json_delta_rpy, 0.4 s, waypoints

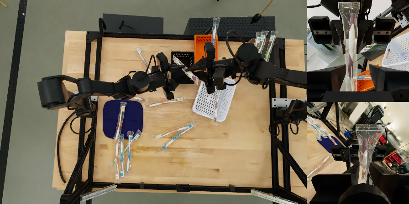R 130 27 233, -14 97 -19, 67 24 70, 18. L 141 42 201, 37 -93 -6, -68 -23 -70, 42. Camera -48 154 873, 10 0 -100, 3 -100 0

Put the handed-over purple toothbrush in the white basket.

{"right": {"position": {"x": -3.5, "y": -14.9, "z": -1.3}, "rotation": {"roll": -3.3, "pitch": 0.3, "yaw": 0.0}, "grip": 0.00}, "left": {"position": {"x": -6.3, "y": 25.6, "z": 0.5}, "rotation": {"roll": 2.1, "pitch": -0.6, "yaw": 0.4}}}
